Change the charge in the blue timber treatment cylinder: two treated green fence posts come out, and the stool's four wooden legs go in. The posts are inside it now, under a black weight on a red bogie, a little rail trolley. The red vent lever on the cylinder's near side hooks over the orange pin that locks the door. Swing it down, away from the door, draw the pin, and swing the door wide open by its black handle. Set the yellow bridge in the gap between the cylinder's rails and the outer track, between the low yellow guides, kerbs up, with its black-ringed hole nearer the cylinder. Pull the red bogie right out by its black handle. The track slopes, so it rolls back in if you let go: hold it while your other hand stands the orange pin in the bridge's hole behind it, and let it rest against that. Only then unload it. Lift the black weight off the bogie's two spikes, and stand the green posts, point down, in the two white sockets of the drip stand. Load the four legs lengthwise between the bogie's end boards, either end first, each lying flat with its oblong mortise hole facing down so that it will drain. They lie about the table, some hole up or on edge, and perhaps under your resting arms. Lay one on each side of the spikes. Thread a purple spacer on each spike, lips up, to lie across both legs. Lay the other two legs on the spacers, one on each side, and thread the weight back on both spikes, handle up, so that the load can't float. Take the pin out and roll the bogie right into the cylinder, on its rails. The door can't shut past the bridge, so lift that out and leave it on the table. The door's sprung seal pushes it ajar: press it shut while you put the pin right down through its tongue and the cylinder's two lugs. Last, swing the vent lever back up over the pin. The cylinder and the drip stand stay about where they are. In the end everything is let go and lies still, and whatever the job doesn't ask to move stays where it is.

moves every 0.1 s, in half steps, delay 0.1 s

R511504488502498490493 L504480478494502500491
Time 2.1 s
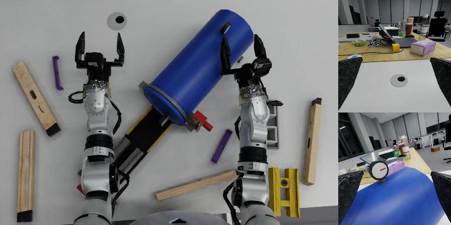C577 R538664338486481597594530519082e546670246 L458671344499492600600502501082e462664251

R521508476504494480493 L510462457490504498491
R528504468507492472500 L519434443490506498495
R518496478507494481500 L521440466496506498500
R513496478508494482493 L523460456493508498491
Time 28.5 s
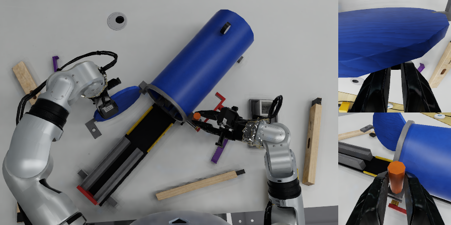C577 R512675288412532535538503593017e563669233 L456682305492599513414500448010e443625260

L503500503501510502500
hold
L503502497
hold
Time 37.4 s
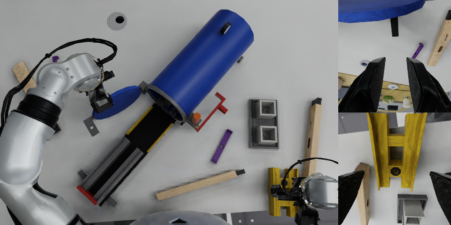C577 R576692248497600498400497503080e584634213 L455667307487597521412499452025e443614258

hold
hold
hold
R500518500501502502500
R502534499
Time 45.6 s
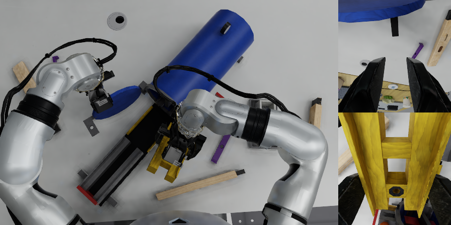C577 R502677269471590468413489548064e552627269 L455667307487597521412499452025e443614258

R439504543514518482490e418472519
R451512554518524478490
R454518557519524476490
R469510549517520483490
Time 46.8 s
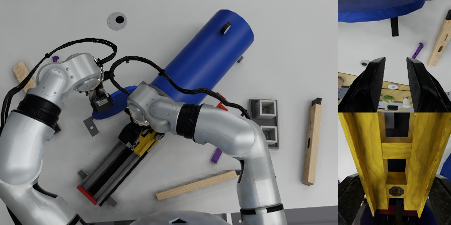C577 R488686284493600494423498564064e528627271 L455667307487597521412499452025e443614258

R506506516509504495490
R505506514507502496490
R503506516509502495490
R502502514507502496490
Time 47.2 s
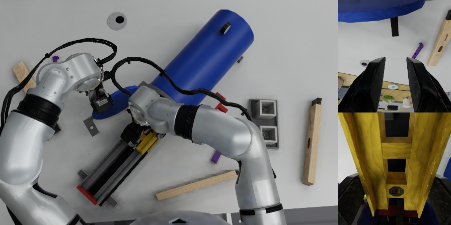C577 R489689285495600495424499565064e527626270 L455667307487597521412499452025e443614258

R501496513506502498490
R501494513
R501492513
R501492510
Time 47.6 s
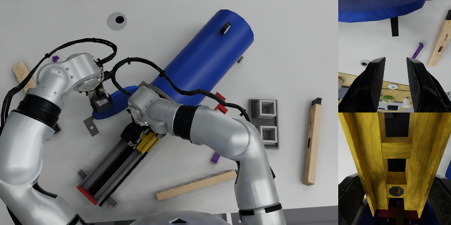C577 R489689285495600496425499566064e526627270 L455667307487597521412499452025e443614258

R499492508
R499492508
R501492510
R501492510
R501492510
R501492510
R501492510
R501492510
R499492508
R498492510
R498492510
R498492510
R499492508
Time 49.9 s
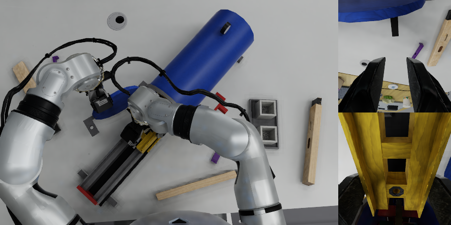C577 R489689286496600497424499565064e525626270 L455667307487597521412499452025e443614258

R500488516522500489490
R499494508522500486490
R500504506515500490490
R501510507509500495490
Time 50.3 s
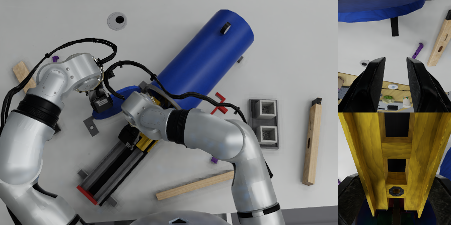C577 R489688287503600508424497565064e523625269 L455667307487597521412499452025e443614258

R502510509
R500506503
R495502497
R495500497
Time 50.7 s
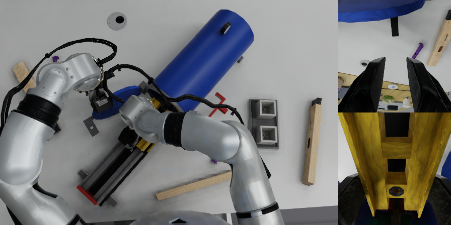C577 R489690287503600509424497565064e522626269 L455667307487597521412499452025e443614258

R496498498
R496498501
R496498501
R496498501
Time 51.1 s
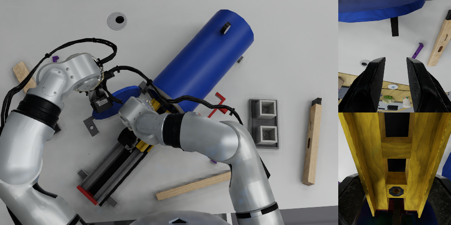C577 R489690287504599509424497565064e522626269 L455667307487597521412499452025e443614258

R496498501
R497498500
hold
R497498500
R496498501
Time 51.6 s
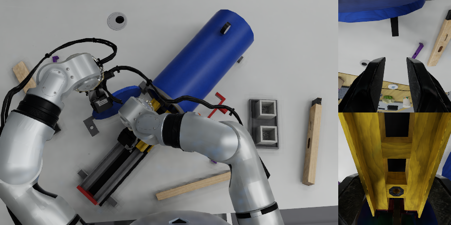C577 R489690287504599510425496566064e522626269 L455667307487597521412499452025e443614258

R496498501
R496498501
R497498500
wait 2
R497498500
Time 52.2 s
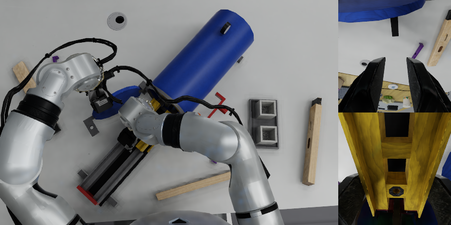C577 R489690287504599510425496566064e522626269 L455667307487597521412499452025e443614258

R496498501
R496498501
hold
hold
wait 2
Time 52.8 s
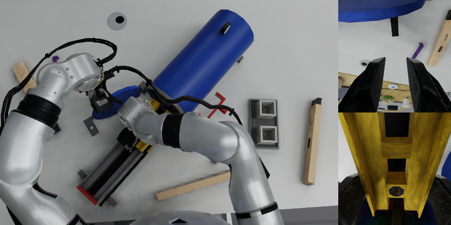C577 R489690287504599510424496565064e522626269 L455667307487597521412499452025e443614258

hold
R497498497
R496498495
R498500494
R497500497
R497500497
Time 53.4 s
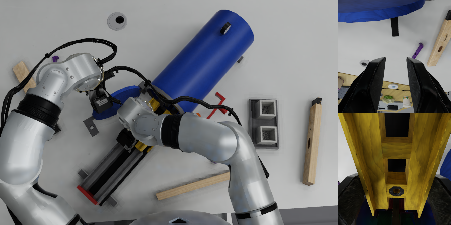C577 R488690287504599511424496565064e522626269 L455667307487597521412499452025e443614258

R497500497
R497500497
R497500497
R497500497
R497500497
R497500497
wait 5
R500506497490500506490
R500512497481500512490
R502516499479500513490
R500516497484500512490
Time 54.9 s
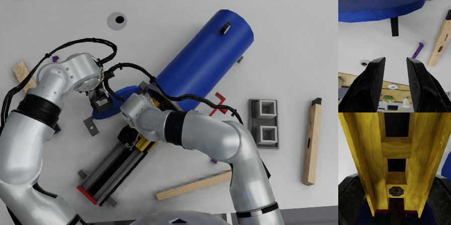C577 R488691287499600504425497566064e523627269 L455667307487597521412499452025e443614258

R502522496490500506490
R502528496493500504490
R503524497
R505526496
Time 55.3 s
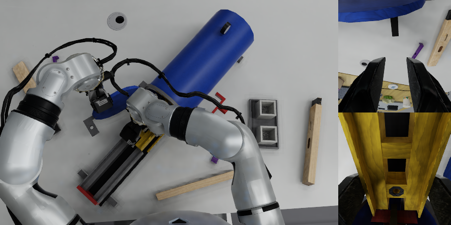C577 R488693288495600500425496566064e524630270 L455667307487597521412499452025e443614258

R506526495
R507526496
R507522496
R507520496
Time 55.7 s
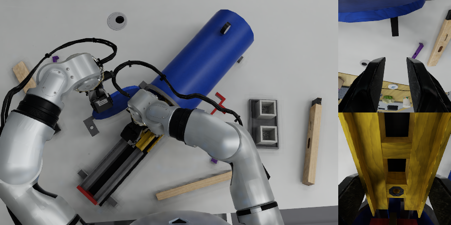C577 R488697288494600500425496566064e524632269 L455667307487597521412499452025e443614258

R506522495
R506524495
R507520496
R506514495
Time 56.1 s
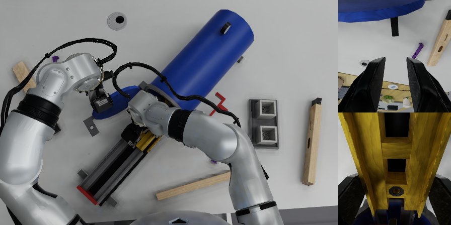C577 R488698288495600500425496566064e523633269 L455667307487597521412499452025e443614258

R507514496
R509514495
R508514493
R508514493
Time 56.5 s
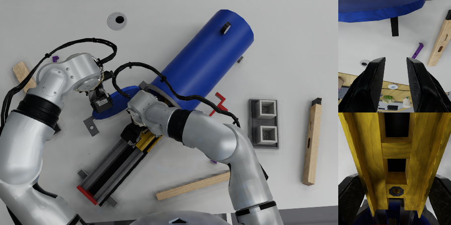C577 R488698288495600500425496566064e523632269 L455667307487597521412499452025e443614258

R509514495
R509514495
R509514495
R507476496
R506436498
R506434495
R509456492
R511482491
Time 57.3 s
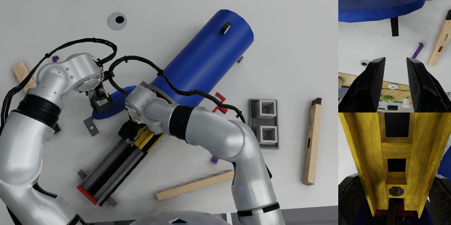C577 R487689286494600499423496563064e524627270 L455667307487597521412499452025e443614258

R514492504
R514496509
R514498509
R514498509
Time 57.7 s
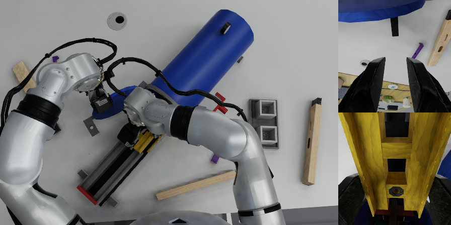C577 R487688286494600498422497563064e525626270 L455667307487597521412499452025e443614258

R512498511500506497490
R512498511
R512498511503506497490
R511498509
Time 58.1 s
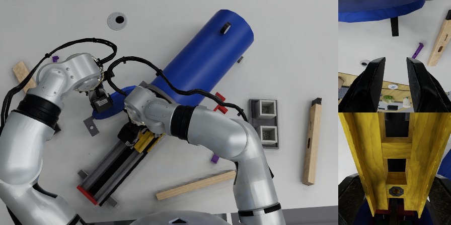C577 R487688286494600498422497563064e525626270 L455667307487597521412499452025e443614258

R512500511502506499490
R513500512502506499490
R513500512503506497490
R512500511502508496490
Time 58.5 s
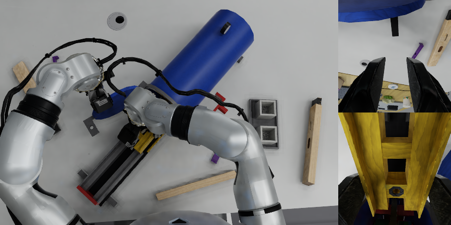C577 R487688286494600498422497563064e525626270 L455667307487597521412499452025e443614258

R512500511502508496490
R512500511500506497490
R512500511500506497490
R512500511502506499490
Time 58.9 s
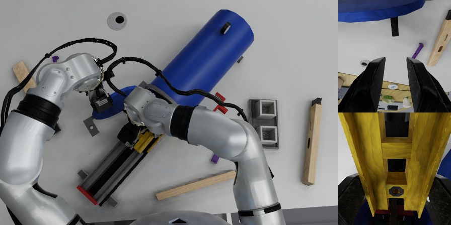C577 R487688286494600498422497563064e525626270 L455667307487597521412499452025e443614258

R514500509503506497490
R514500509502506496490
R512500511502508496490
R513500512502508496490
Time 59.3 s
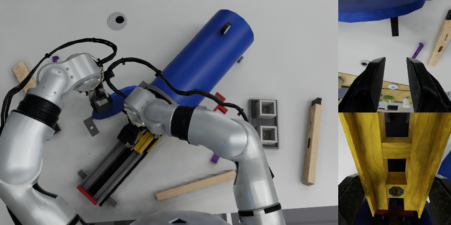C577 R487688286494600498422497563064e525626270 L455667307487597521412499452025e443614258

R514500509500506497490
R514500509502506499490
R512500511503506497490
R512500511502506496490
R512500511502506496490
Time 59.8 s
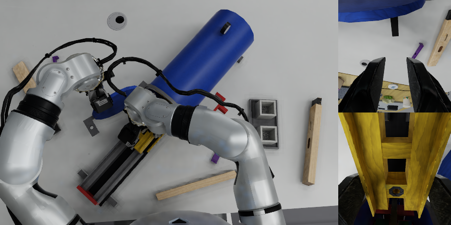C577 R487688286494600498422497563064e525626270 L455667307487597521412499452025e443614258

R512500511500506497490
R514500509500506497490
R513500512503508497490
R514500509503508497490
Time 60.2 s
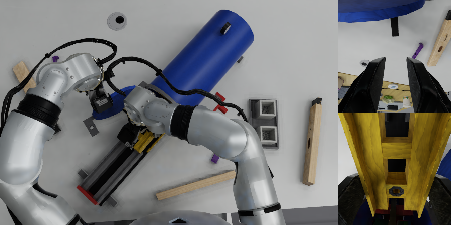C577 R487688286494600498422497562064e525626270 L455667307487597521412499452025e443614258

R514500509502506496490
R513500512500506497490
R513500512502506499490
R512500511503506497490
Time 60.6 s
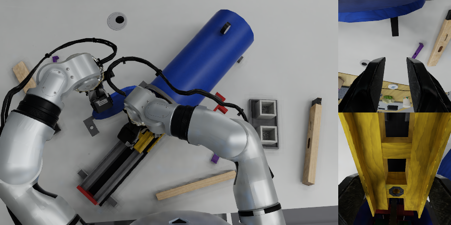C577 R487688286494600498422497563064e525626270 L455667307487597521412499452025e443614258

R514500509502506496490
R512500511502508496490
R511500509500506497490
R512500511503506497490
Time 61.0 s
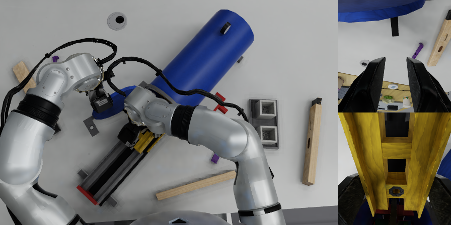C577 R487688286494600498422497563064e525626270 L455667307487597521412499452025e443614258

R512500511503506497490
R522502516506510495490
R528502523509512492490
R531504523509512489490
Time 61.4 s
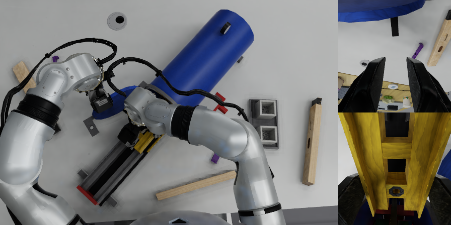C577 R488688286495600499423497564064e525626270 L455667307487597521412499452025e443614258

R526502520515510487490
R520502517520508483490
R515506514515506487490
R515514514509506492490
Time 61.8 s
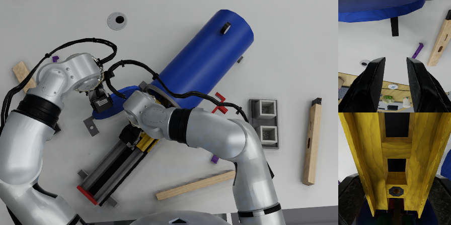C577 R489688286501600506423497564064e524625270 L455667307487597521412499452025e443614258

R516512515506508495490
R512510508505508496490
R510508505505506496490
R510506505502506496490
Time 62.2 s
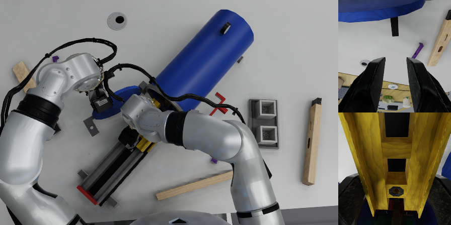C577 R489690287502600508424496565064e523626269 L455667307487597521412499452025e443614258

R510504505502504496490
R510504505
R510504505
R510504505
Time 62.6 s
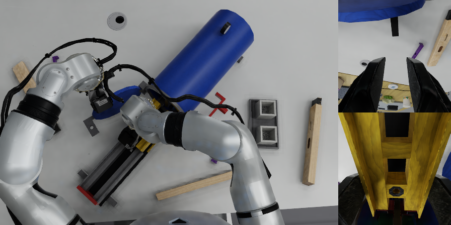C577 R489690287503600508425497566064e523626269 L455667307487597521412499452025e443614258

R510504505
R510504505
R510504505
R510504505
R510504505
R508502506
R505500506
R505500506
R505500506
R505500506
R505500506
R505500506
R504500505
R507500505
R504500505
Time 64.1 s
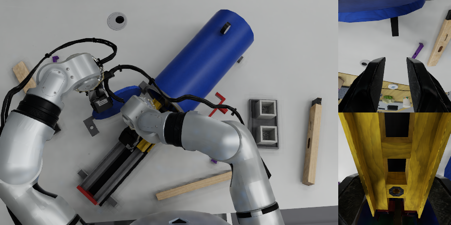C577 R490690287503600508425497566064e523626269 L455667307487597521412499452025e443614258

R504500505
R504500505
R504498505
R504498505
R504500505
R504500505
R501498502
R499498498
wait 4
